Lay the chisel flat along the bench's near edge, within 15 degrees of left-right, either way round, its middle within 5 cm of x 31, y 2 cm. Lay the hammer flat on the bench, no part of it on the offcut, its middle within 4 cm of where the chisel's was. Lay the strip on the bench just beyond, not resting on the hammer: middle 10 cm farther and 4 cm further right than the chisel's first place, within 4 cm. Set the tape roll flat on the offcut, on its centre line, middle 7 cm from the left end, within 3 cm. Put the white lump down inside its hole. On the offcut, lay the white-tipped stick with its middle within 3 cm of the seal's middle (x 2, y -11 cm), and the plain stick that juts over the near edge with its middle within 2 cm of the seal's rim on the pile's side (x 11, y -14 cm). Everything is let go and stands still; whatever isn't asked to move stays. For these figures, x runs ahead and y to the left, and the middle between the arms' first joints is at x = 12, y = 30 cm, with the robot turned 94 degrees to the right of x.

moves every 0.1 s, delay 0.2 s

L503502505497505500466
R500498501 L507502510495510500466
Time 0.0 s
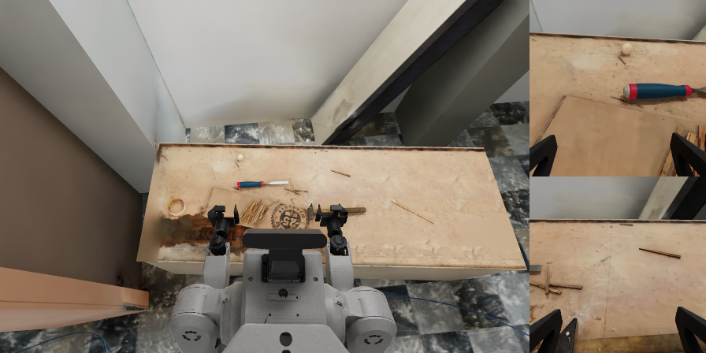C564 R568806363501537593600501498089e559794204 L449808364505537593600495497089e449794206

R499498501 L511503518492516501481
R499498501 L512503523489520503500
L512503526488522505500
L511502528489523506500
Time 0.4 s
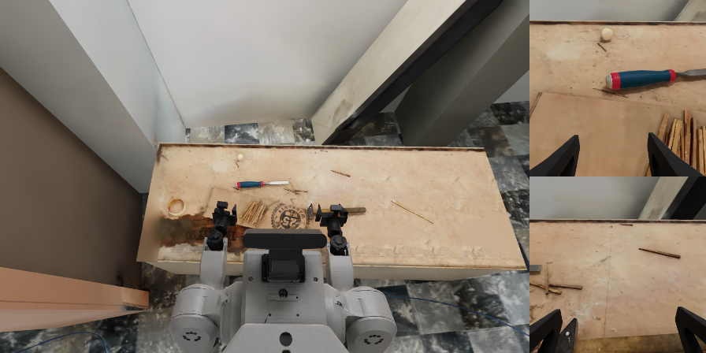C564 R568806363501537593600501498089e559794204 L454811367520548586598494481054e442796212

L514504527488524506500e431497564
L513505528488525508500e428490571
L512506529488526510500e426483580
L512506532487528512500e427474589
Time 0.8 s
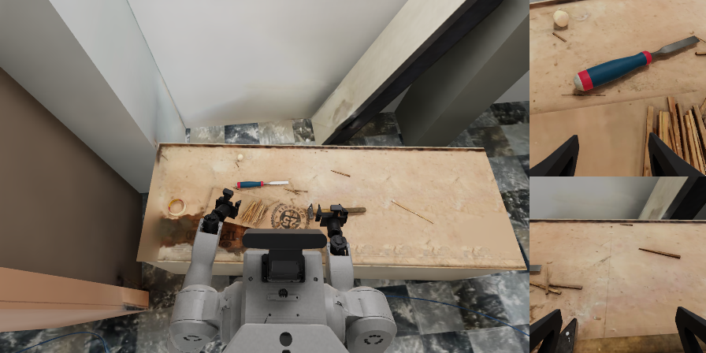C564 R568806363501537593600501498089e559794204 L461815375541563566588493453054e419797234

L510506534487530514500e430466598
L510507536487532516500e434458606
L510509538487534519500e440450614
L509511541487537522500e447442623
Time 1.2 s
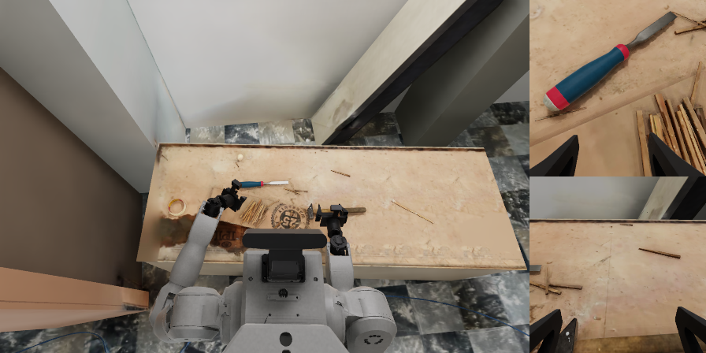C564 R568806363501537593600501498089e559794204 L467817380549571550576494435054e405793251

L508512544487540525500e456436630
L507514548487544528500e467430637
L506515551488547532500e478426642
L504517555489551535500e490423646
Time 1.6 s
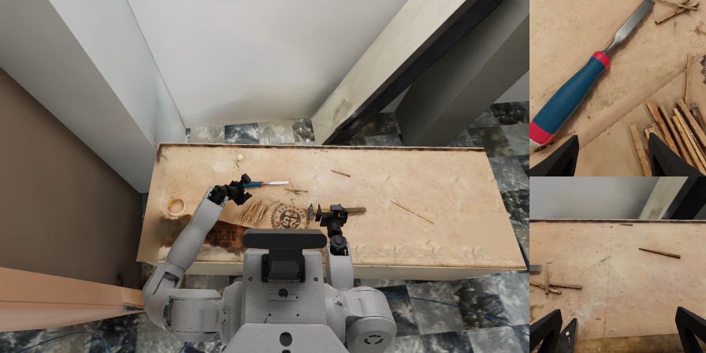C564 R568806363501537593600501498089e559794204 L475820386552579533559495419054e398787272

L501516556490550537500e498424642
L497516556491550538500e506425637
L491513554493546537500e509429625
L487511551494543536500e511433613
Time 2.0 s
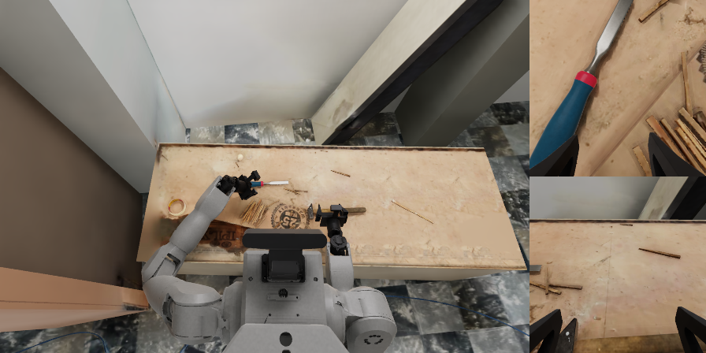C564 R568806363501537593600501498089e559794204 L482823390551584520541497409054e397781288

L482508546495536532500e510439598
L479504541496530529500e508446583
L478500536497524524500e507453568
L479497531498519520500e505461553
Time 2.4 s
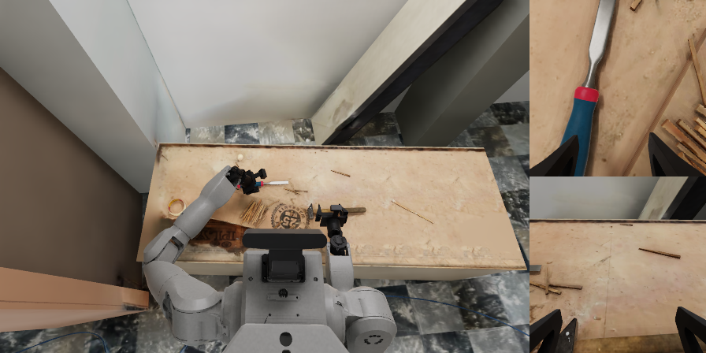C564 R568806363501537593600501498089e559794204 L484826395541591508522499402054e398774302

L481494526499513515500e504470539
L486492520500508510500e502479526
L493491513501503504500
L499495505
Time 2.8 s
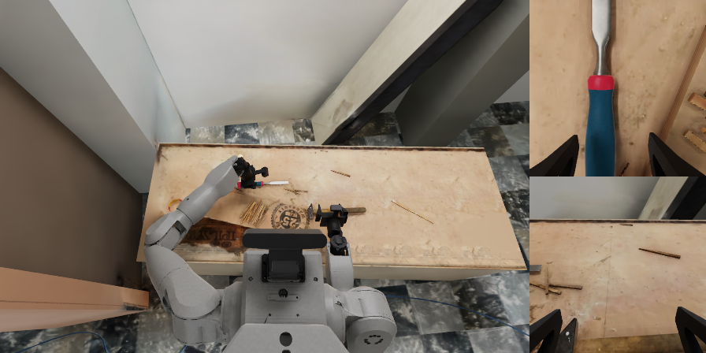C564 R568806363501537593600501498089e559794204 L480828401527596501507499400054e400767313

hold
L501501498
hold
hold
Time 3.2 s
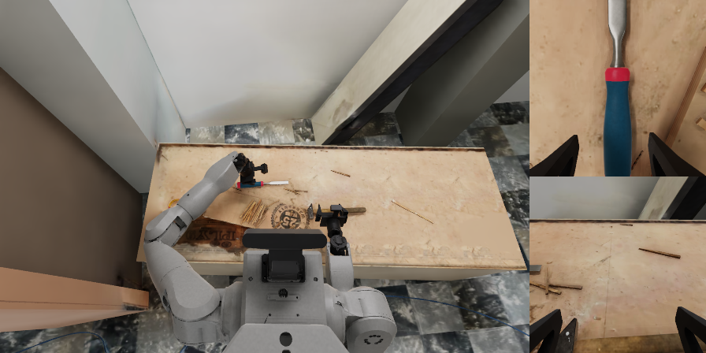C564 R568806363501537593600501498089e559794204 L479825404525597502505500400054e400764316

hold
L501510499
L502521499
L503529498
L504532496499499500500
L504524497
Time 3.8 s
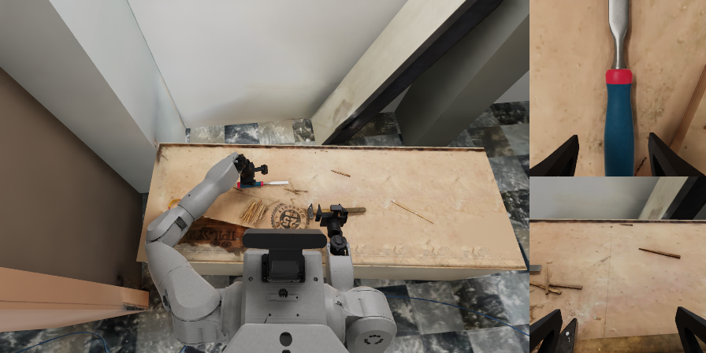C564 R568806363501537593600501498089e559794204 L479831404525597502505500400054e402766316

L503516499
L501509500
L501506501
L500503501
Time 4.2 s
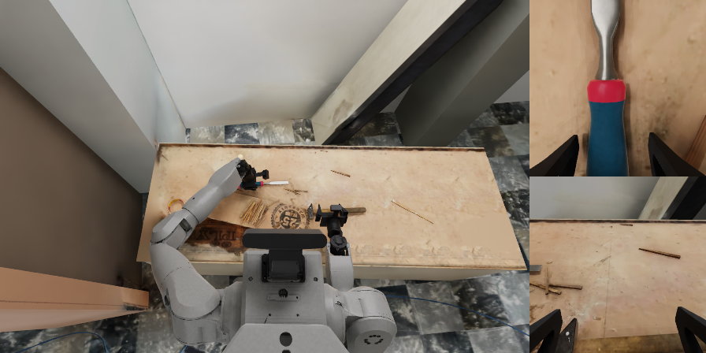C564 R568806363501537593600501498089e559794204 L480840402525597500505499400054e405769314

hold
hold
hold
hold
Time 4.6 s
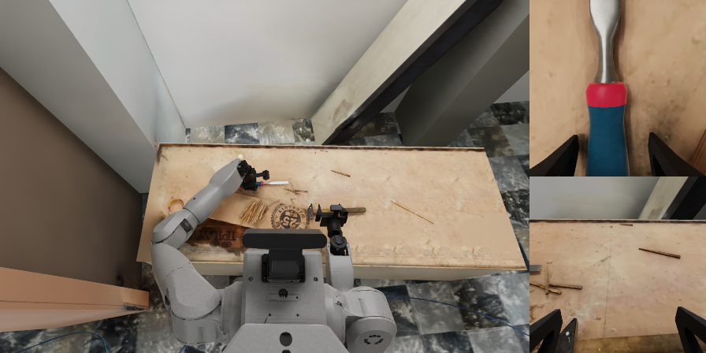C564 R568806363501537593600501498089e559794204 L481840402525597500505499400054e405769314

L500500501500500500460
L500500501500500500460
L500499500500500500460
L501499499500500500469
L500499500500500500469
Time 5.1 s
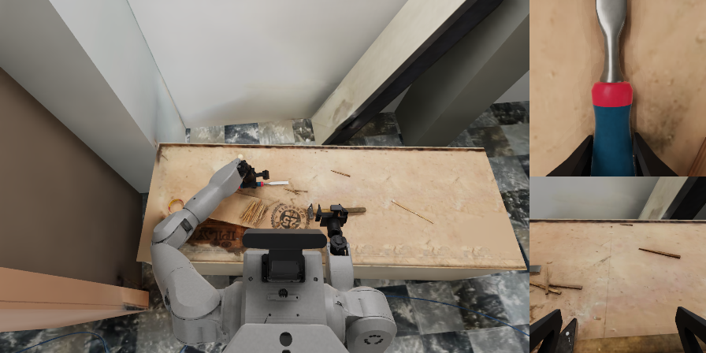C564 R568806363501537593600501498089e559794204 L480840403525597501506500400031e405770314

L500500500500500500469
L500487500
L500473500
L496456490
L489444485
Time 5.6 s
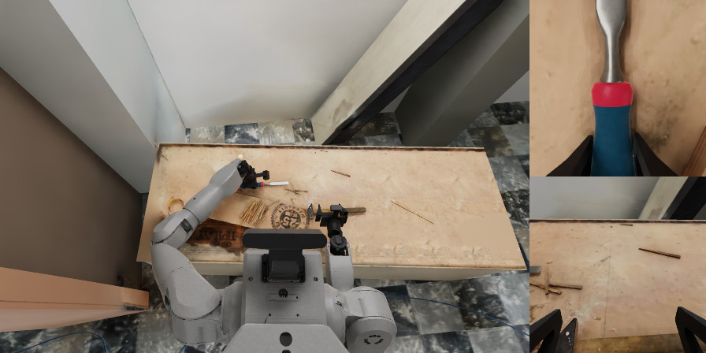C564 R568806363501537593600501498089e559794204 L481838400525597499505498400031e403768314

L480459467
L473480452
L471498438
L471507432498501501490
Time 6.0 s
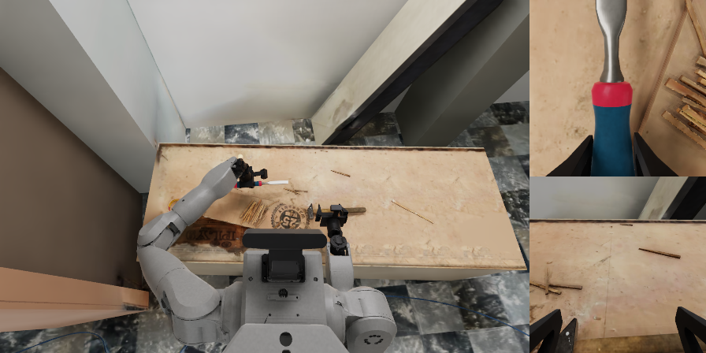C564 R568806363501537593600501498089e559794204 L476819392526596504506503400031e390763307

L472505435e463495447
L472501438e465491447
L471497438501501500490e464484446
L471500428e461476444
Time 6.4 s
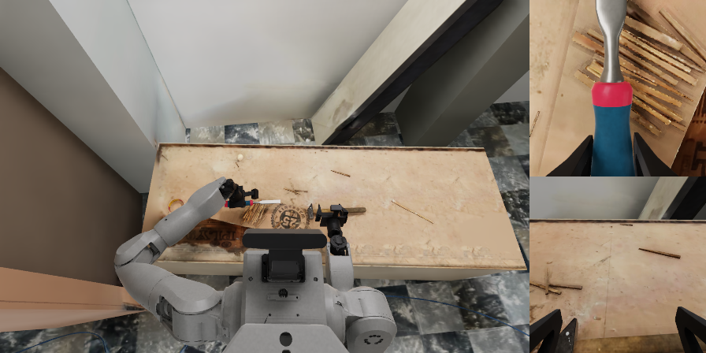C564 R568806363501537593600501498089e559794204 L466822367526597501505500400031e375760290

L469503423e460467442
L468503421e460459442
L467500419e460448444
L466499417499502501490e460436447
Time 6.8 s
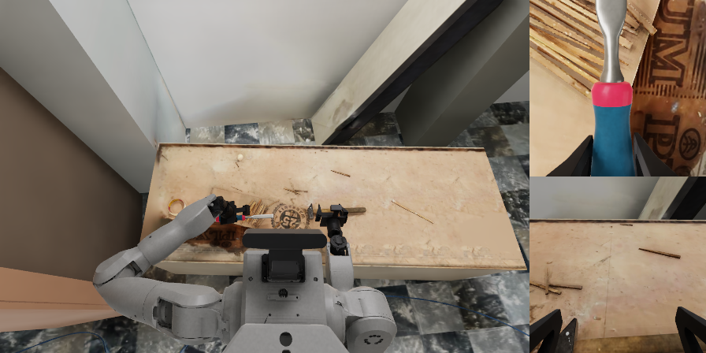C564 R568806363501537593600501498089e559794204 L458822349526597501504500400031e365755275

L466510414e463433451
L465520412e468431457
L473533429e480456466
L480544445e491480474
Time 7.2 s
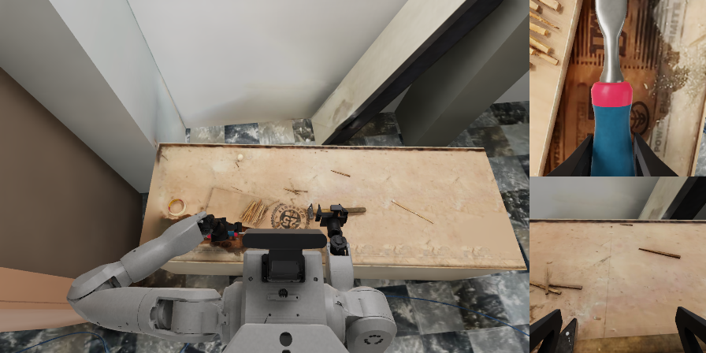C564 R568806363501537593600501498089e559794204 L449823331525597502503501400031e356743262

L487540463e498496482
L495530479
L500516494
L503505505
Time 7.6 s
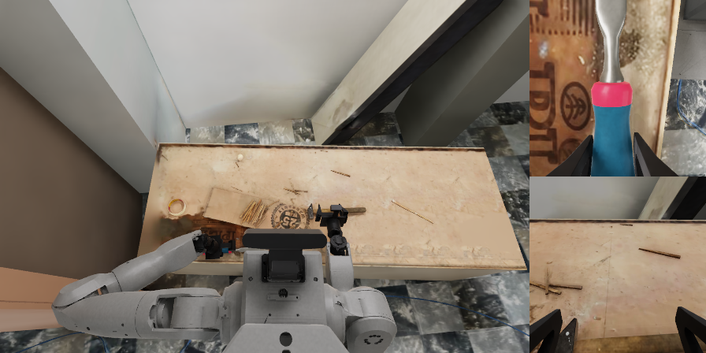C564 R568806363501537593600501498089e559794204 L442838313524597498503497400031e352736254

L502503505
L501504503
L501502502
L501500502
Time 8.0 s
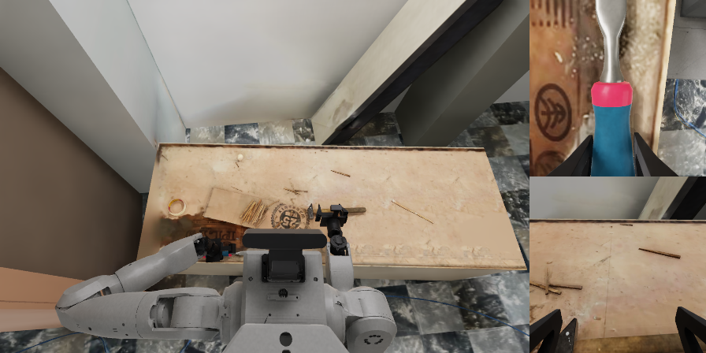C564 R568806363501537593600501498089e559794204 L442840314524597499502498400031e353738253

L501499502
L501499502
L501499502
hold
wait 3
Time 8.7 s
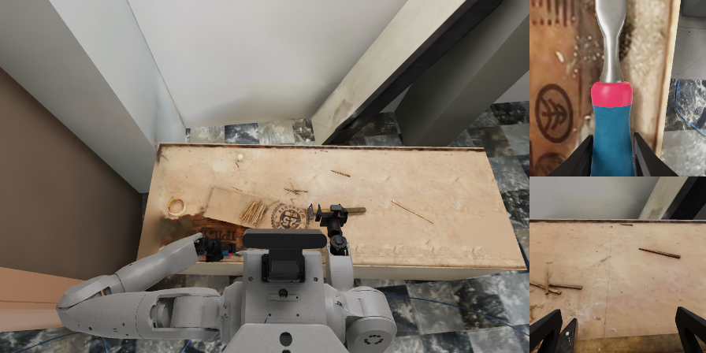C564 R568806363501537593600501498089e559794204 L443840314525597500502499400031e353739253

L501500500500500499517
L501500500500500499517
L499500500500500500515
hold
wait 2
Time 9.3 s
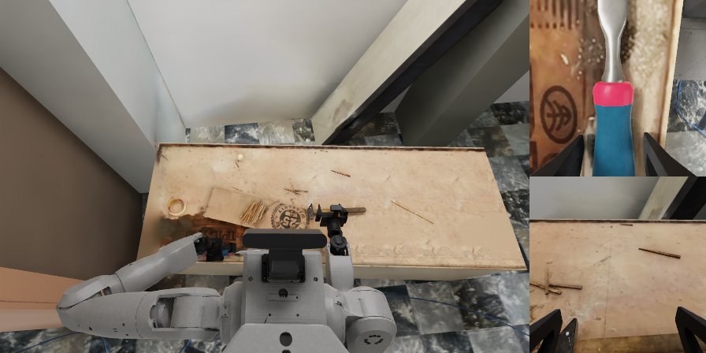C564 R568806363501537593600501498089e559794204 L443840315525597500502500400046e353738253

L500488499
L500475500
L489463510
L477459520500499502500
L463474534501498504500
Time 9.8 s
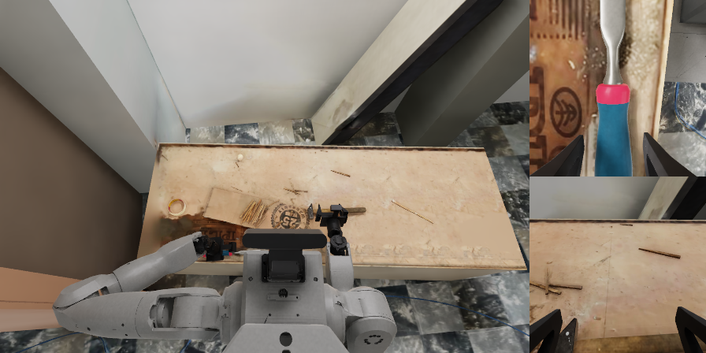C564 R568806363501537593600501498089e559794204 L444834315527596500502499400046e352735254

L456490543501498504500
L454501546500497503500
L454502545500497503500
L456500547501497502500
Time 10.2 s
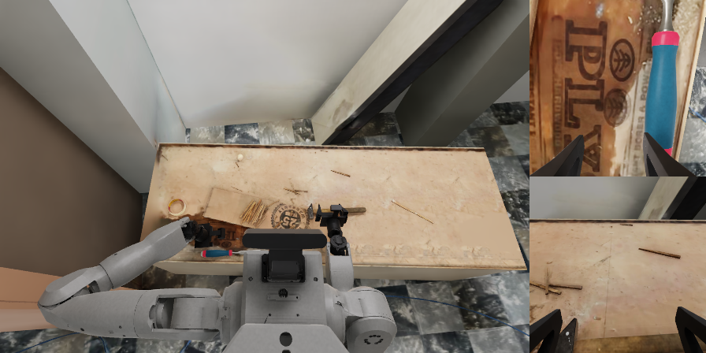C564 R568806363501537593600501498089e559794204 L430825329523597501505500400046e349725258

L457499549501497502500
L457500548501497503500
L458500548501497502500
L459500547501497502500
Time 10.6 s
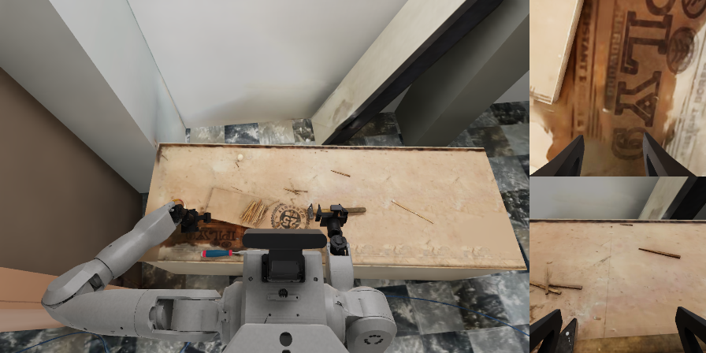C564 R568806363501537593600501498089e559794204 L410826348519598500509499400046e351729262

L457499549501497502500
L458499549501497502500e514528519
L459499549501496502500e516529523
L468501541501497501500
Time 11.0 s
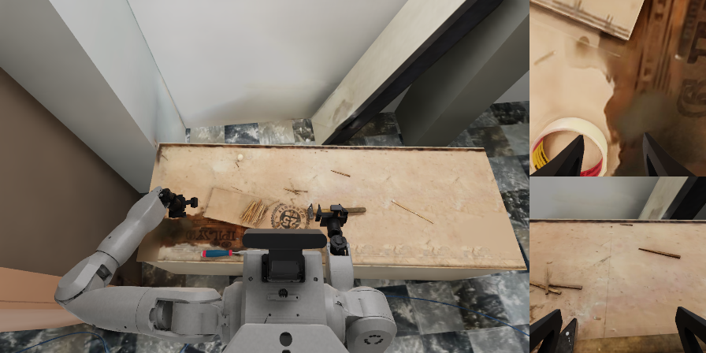C564 R568806363501537593600501498089e559794204 L392826367515599501512499401046e354737268

L474501533500498501500
L483500523
L489500516
L495499508
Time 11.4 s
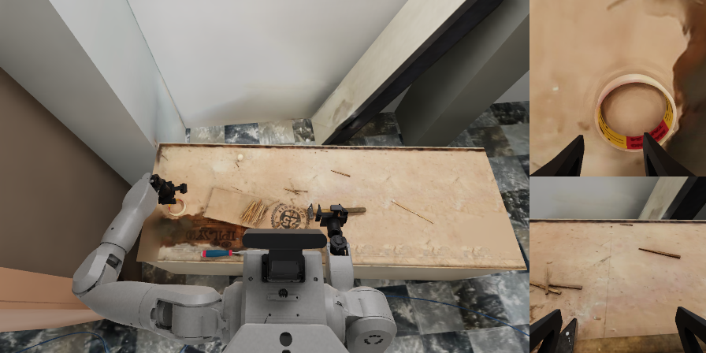C564 R568806363501537593600501498089e559794204 L381826380513599502516500401046e359744274

L499500502
hold
hold
hold
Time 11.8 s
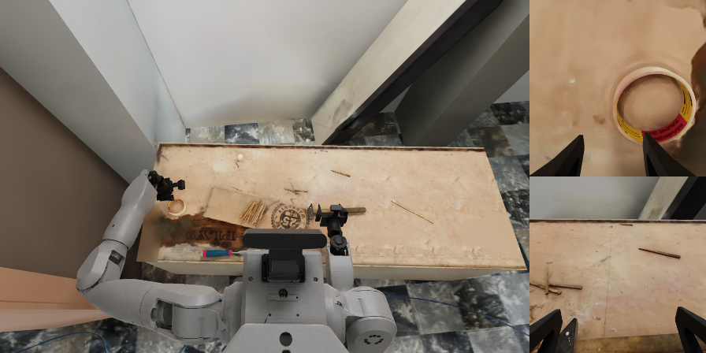C564 R568806363501537593600501498089e559794204 L379825383514599503516500401046e360746277

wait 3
L501511500
L502522500
L504530500
L505531499
L503523499
L502515499
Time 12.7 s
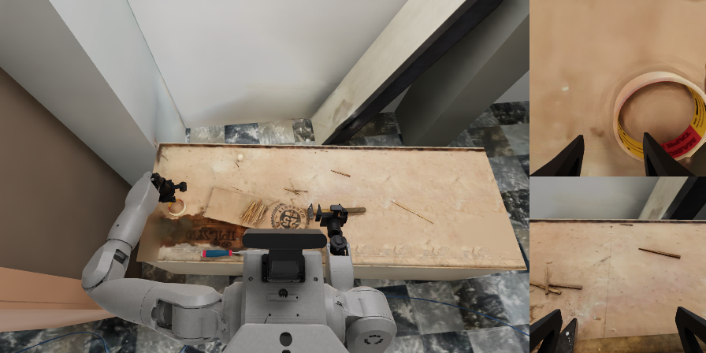C564 R568806363501537593600501498089e559794204 L379833383513599502516500401046e362749278

L501509500
L500507501
L500504501
hold
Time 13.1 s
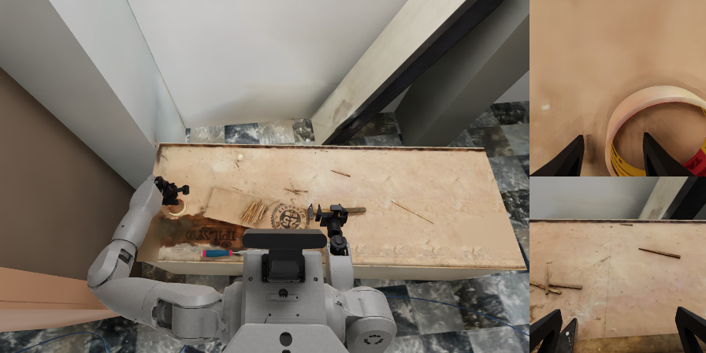C564 R568806363501537593600501498089e559794204 L380840382514599501515499401046e364752279

hold
hold
hold
L500500500500499500460
L499499500500499500460
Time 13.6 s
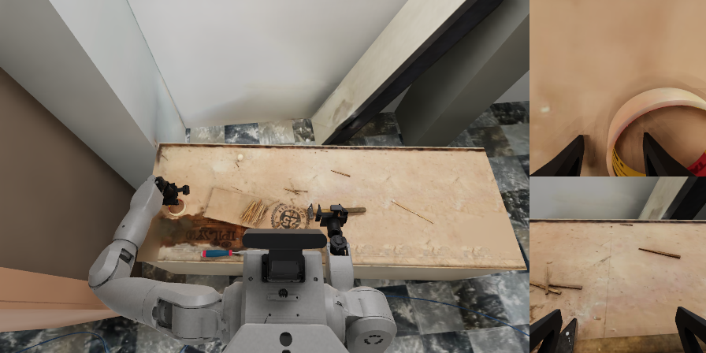C564 R568806363501537593600501498089e559794204 L380840383514599502515500401046e365753279

L500500500500500500468
L500500500500500500489
L500500499500500500493
L500500499500500500494
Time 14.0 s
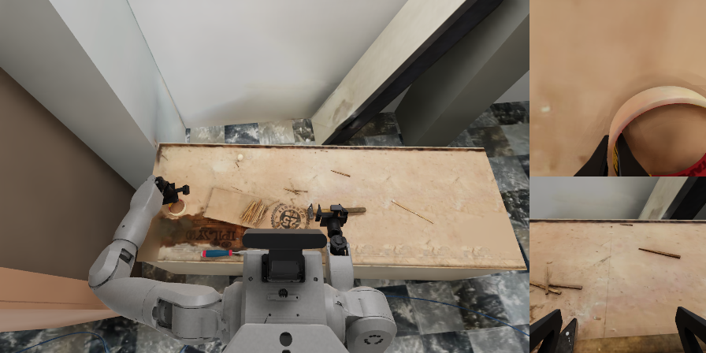C564 R568806363501537593600501498089e559794204 L380840383514599502516500401007e365753279

L500488500500500500494
L500476500
L510460501
L518450503
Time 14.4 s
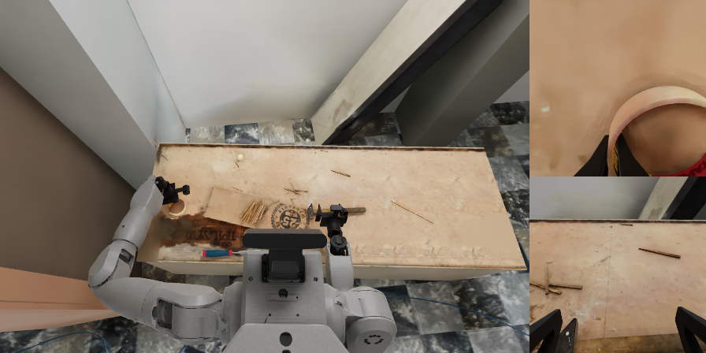C564 R568806363501537593600501498089e559794204 L381839382513599501515499401007e364752279

L539462505
L554479505
L564494504
L569502502
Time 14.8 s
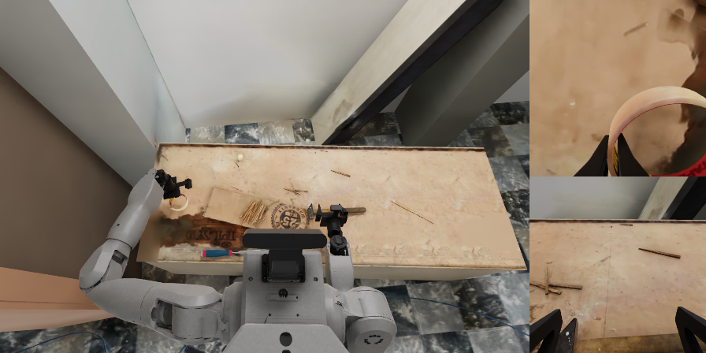C564 R568806363501537593600501498089e559794204 L390822384512599503518501402007e362747278

L567501503
L566497506
L563500508
L561505508e528528518
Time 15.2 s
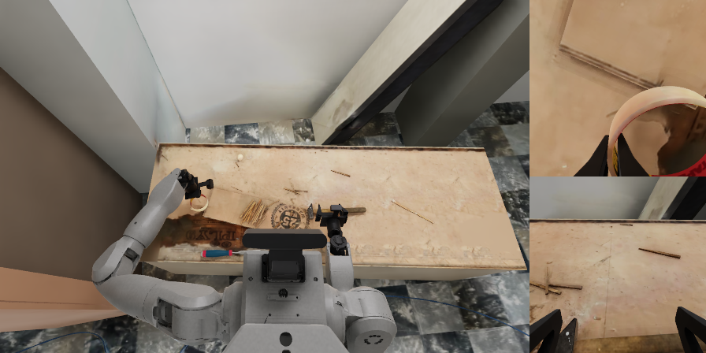C564 R568806363501537593600501498089e559794204 L418824383513599501517499401006e369756284

L543515505e525526511
L530525500
L513524497
L501518499
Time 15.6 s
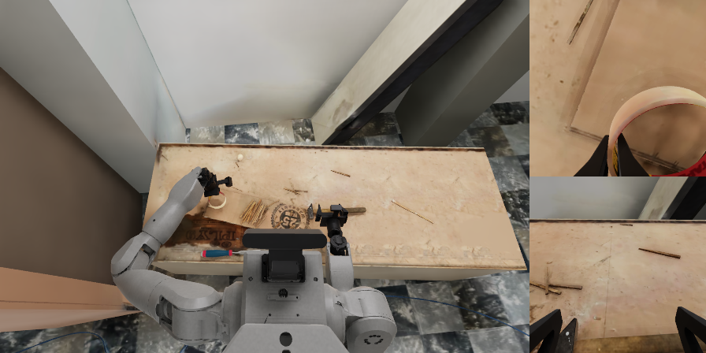C564 R568806363501537593600501498089e559794204 L435827386514599503516501401006e377763289

L500510501
L500505502
L501504501
L501505501
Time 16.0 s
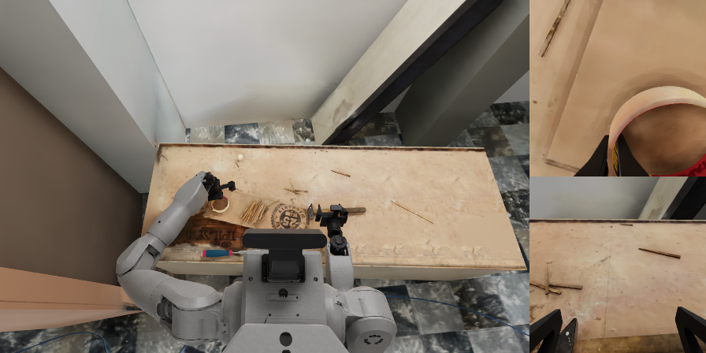C564 R568806363501537593600501498089e559794204 L437834384513599501516499401006e379766288

L500503500
hold
hold
hold
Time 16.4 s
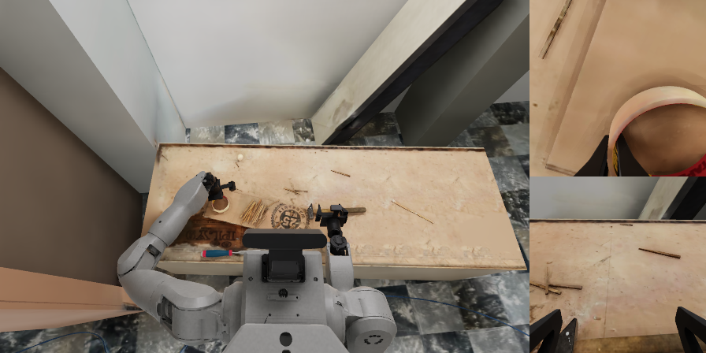C564 R568806363501537593600501498089e559794204 L437835385513599502516500401006e380767288

hold
L501500501500500500538
L500500501500500500538
L501499500500500500528
L500500500500500500508
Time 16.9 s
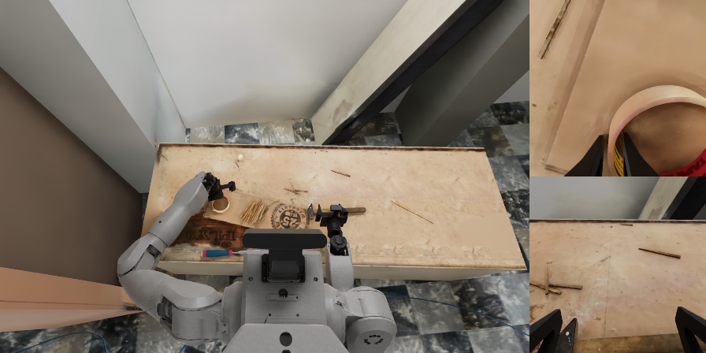C564 R568806363501537593600501498089e559794204 L437835385513599502516500401035e380767288

hold
hold
L501487502
L502474504500499500500
L510470526501493499500
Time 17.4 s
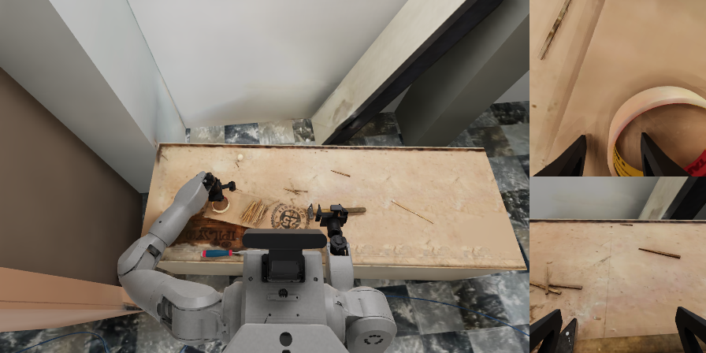C564 R568806363501537593600501498089e559794204 L437835385514599501516499401042e380767289

L514472548502487499500
L522483562502484499500
L530492563501484497500
L532498563501484497500e556514545
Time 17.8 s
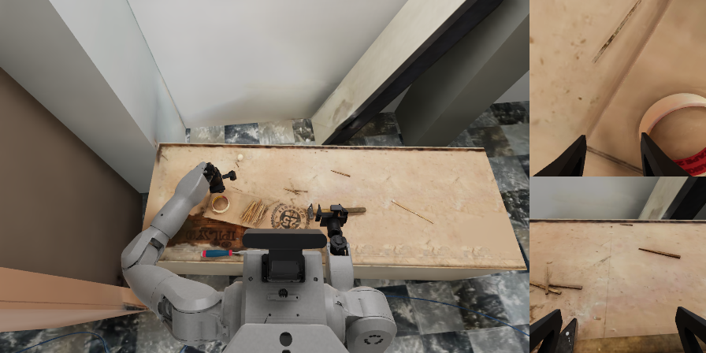C564 R568806363501537593600501498089e559794204 L440825399513599505532500405042e387767299

L530499562501483498500e560511543
L532501564501481498500e565505546
L534499570501480498500e572497551
L532497567501482498500e571492549
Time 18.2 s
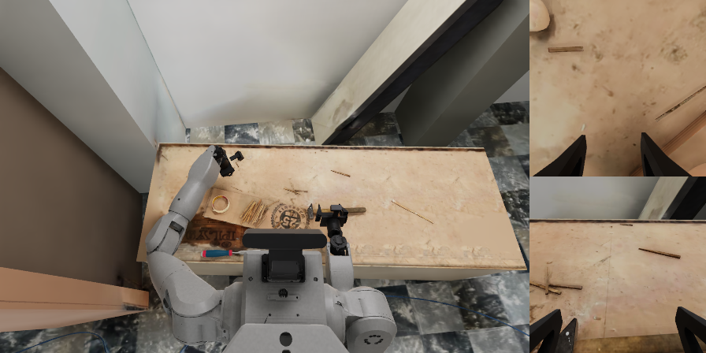C564 R568806363501537593600501498089e559794204 L449826417514599507548500412042e403770312

L531498562501483498500e571487546
L526503545500488498500e558489534
L521507530500492498500e545491524
L515505513500497498500
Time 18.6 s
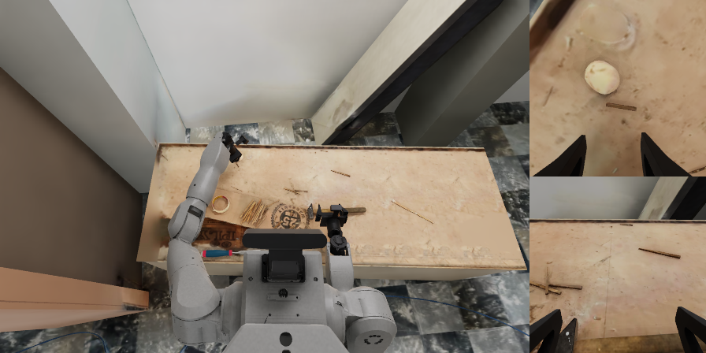C564 R568806363501537593600501498089e559794204 L457826440513598512566501425042e424768326

L508503502
L498501499
L497501499
L498501500
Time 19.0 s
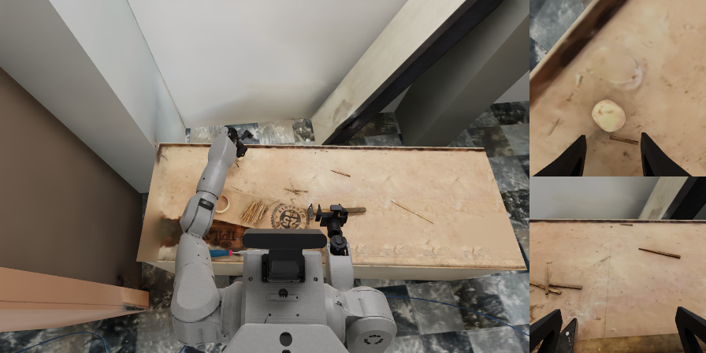C564 R568806363501537593600501498089e559794204 L462827443514598513568500426042e433767330

L498501500
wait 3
L499510501500500500511
L499520502500500500511
L499526501499499501506
L506526500
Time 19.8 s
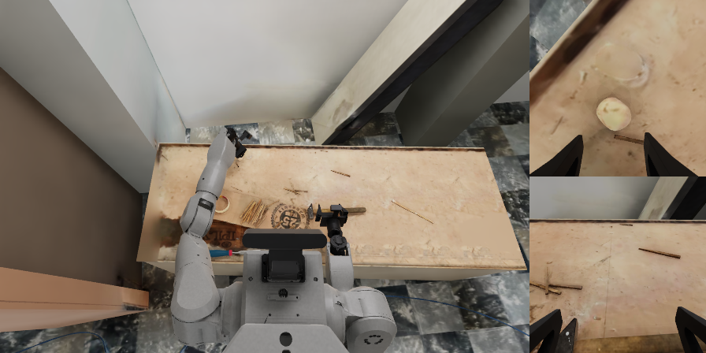C564 R568806363501537593600501498089e559794204 L458830444513598514568501427052e434767330

L508518501
L508512501
L505505503
L503502504
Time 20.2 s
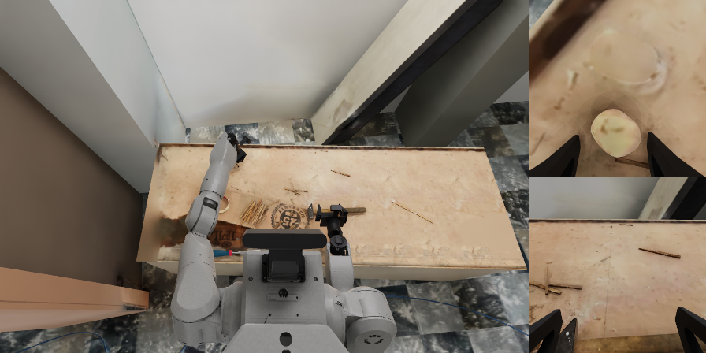C564 R568806363501537593600501498089e559794204 L459839443512599512568500427052e438767331

L503501502e509501501
L504499501e508502500
L507500500
L507501499
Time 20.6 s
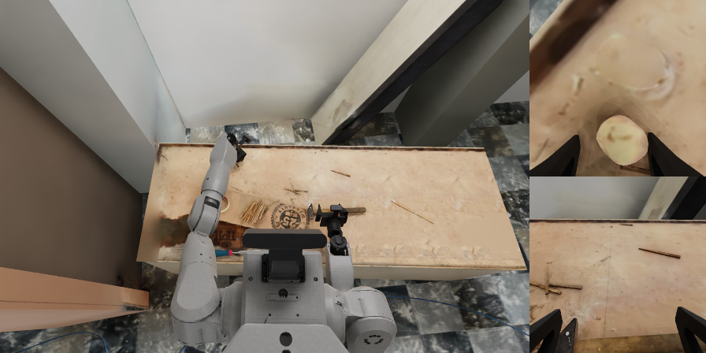C564 R568806363501537593600501498089e559794204 L458839445512598513569501428052e441766332

L506500499
L504500499
L502501500
hold
